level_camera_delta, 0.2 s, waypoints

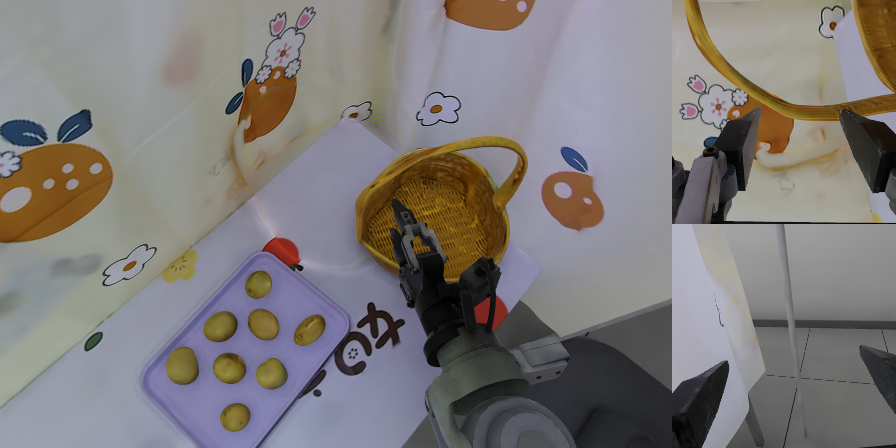R 517 551 504, -85 28 45, 48 1 88, 88. L 76 516 235, -25 33 91, 6 94 -33, 54. Camera 753, -1 91 41, 100 1 0

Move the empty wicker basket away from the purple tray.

L543477510515506509494
